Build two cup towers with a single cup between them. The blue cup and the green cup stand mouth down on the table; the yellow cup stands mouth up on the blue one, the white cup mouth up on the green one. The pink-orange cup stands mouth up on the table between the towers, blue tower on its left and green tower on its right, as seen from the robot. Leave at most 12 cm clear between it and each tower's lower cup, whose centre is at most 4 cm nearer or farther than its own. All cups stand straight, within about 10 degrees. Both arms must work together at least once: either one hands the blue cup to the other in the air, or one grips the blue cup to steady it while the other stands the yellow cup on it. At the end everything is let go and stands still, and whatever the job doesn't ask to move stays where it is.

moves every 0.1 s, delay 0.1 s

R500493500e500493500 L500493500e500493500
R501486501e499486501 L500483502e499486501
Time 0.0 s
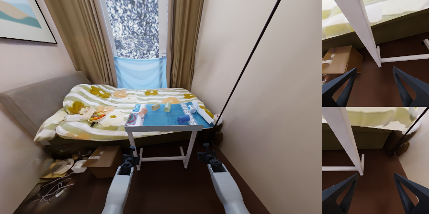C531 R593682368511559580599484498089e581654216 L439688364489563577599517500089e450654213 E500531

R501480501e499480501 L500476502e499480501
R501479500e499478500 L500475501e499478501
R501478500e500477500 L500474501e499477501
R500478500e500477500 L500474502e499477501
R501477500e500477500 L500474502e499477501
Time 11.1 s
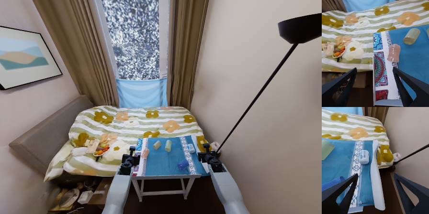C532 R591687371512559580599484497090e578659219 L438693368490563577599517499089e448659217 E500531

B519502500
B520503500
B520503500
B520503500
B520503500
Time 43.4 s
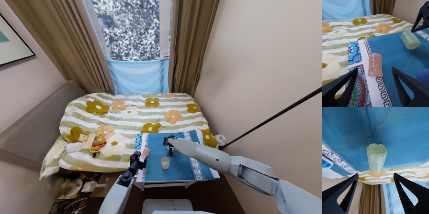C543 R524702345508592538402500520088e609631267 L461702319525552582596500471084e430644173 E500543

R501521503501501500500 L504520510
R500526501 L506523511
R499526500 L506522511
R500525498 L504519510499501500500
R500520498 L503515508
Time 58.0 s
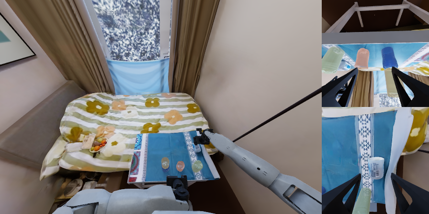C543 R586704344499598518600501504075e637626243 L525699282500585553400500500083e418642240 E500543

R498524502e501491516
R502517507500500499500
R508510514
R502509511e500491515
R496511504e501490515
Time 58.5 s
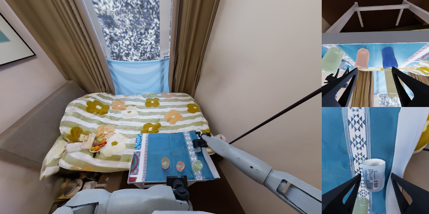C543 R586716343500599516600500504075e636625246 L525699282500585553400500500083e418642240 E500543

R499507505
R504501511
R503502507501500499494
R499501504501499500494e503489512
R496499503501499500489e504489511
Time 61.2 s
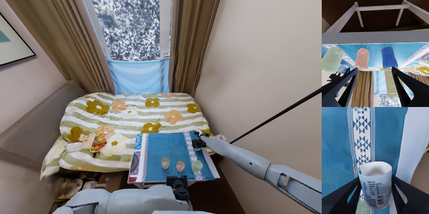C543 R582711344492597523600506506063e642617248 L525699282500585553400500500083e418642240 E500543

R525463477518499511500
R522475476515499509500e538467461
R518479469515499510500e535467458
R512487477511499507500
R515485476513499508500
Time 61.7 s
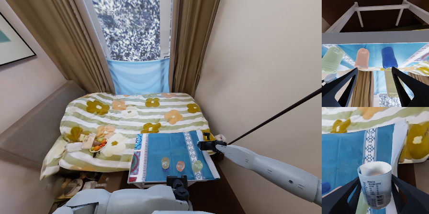C543 R590699335477585546597521510063e660602232 L525699282500585553400500500083e418642240 E500543

R513478477520499512500
R516473471525499513500
R521481464523500510500
R517483464523500509500
R508480464524499508500
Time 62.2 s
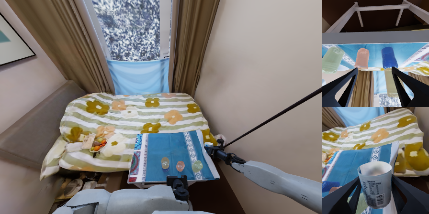C543 R596686328462554575592534521063e668590219 L525699283500585553400500500083e418642240 E500543

R504479465525499507500
R497479465525499504500
R490479464526499502500
R477483468525498500500
R464487471524497498500e486532481
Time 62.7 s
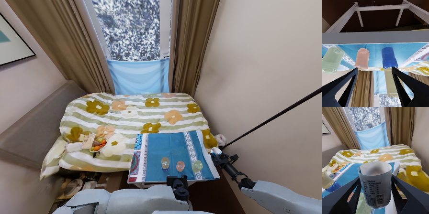C543 R593671312457505590588523541063e668590211 L525699283500585553400500500083e418642240 E500543

R450494476521496496500e478544477
R443498476523497493500e471552473
R447515477519496493500e466555474
R453530479514496494500e463556476
R472532486507499497500e469543481
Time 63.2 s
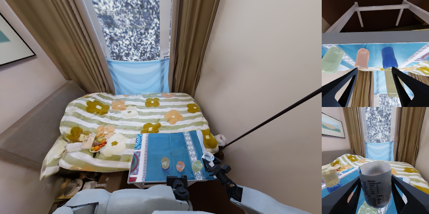C543 R576672306451486586586503550063e661604205 L525699283500585553400500500083e418642240 E500543

R487527492e477528486
R495512496
R499502498
R501497500
R500498499
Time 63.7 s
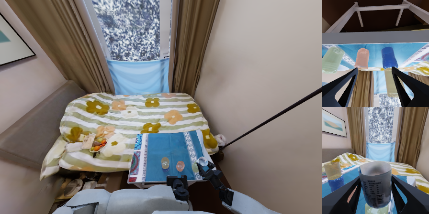C543 R571680303451483586587500550063e653616200 L525699283500585553400500500083e418642240 E500543

R500498499
R500498499
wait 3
R499506501499499500508
R498511502
R500509504
R497505503
R498506502e489510490
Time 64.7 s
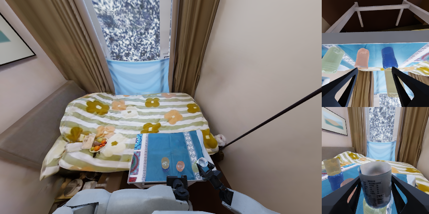C543 R570684303449484584585499552063e651618200 L525699283500585553400500500083e418642240 E500543

R499506502
R498510496
R497509496
R498508498
R500504500
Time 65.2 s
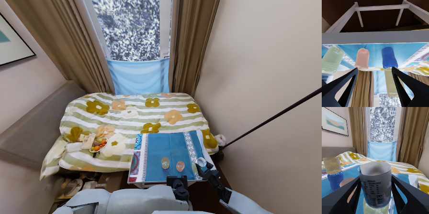C543 R570688304449484584586499552063e647621197 L525699283500585553400500500083e418642240 E500543

R499502499
R499502499
Re493503491
Re494503491
R500502498
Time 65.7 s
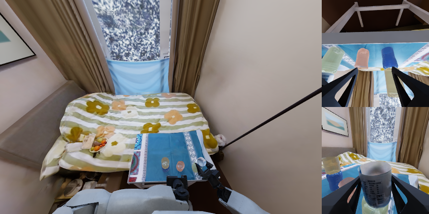C543 R571687305450482585586499551063e645623195 L525699283500585553400500500083e418642240 E500543

R498501497
R498501498
hold
hold
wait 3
R500499500499500500524
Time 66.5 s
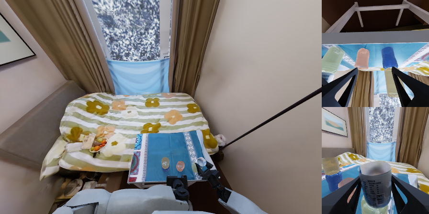C543 R570688305450482585586500551063e644624194 L525699283500585553400500500083e418642240 E500543

R500499500499500500524
R500496499501500501514
R500496500
R500496500
R500497500
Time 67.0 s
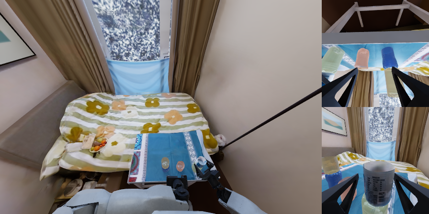C543 R571689305450484585586500550087e644624193 L525699283500585553400500500083e418642240 E500543

R500497501
R500498500
R500498500
R502497498
R503496496
R508494487
R513490479e504487475
R518488467498500498500
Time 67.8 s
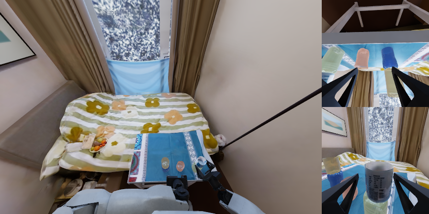C543 R572687302451483585587501550087e645622190 L525699283500585553400500500083e418642240 E500543

R519488458496501498500
R518489460494501496500e518464471
R518490466492504495500
R512491474493503496500e511472479
R507493480496500497500e506480483
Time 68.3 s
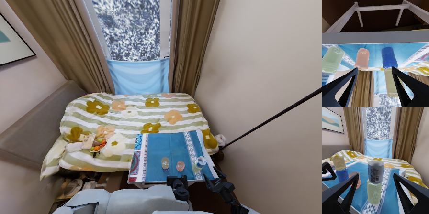C543 R581681286454491588589500546087e651610178 L525699283500585553400500500083e418642240 E500543

R504498489
R499500495
hold
hold
R500498501
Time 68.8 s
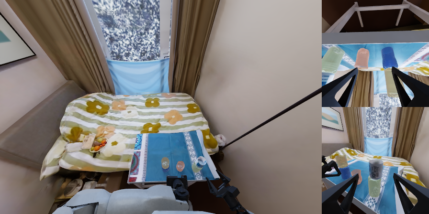C543 R583681283454494589589500546087e653606175 L525699283500585553400500500083e418642240 E500543

hold
hold
hold
hold
hold
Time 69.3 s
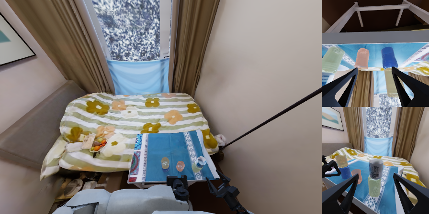C543 R583681283454494589589500546087e653606175 L525699283500585553400500500083e418642240 E500543

hold
hold
hold
hold
hold
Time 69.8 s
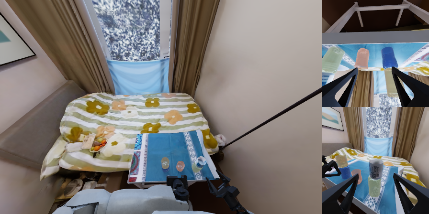C543 R582681283454494589589500546087e653606175 L525699283500585553400500500083e418642240 E500543

done
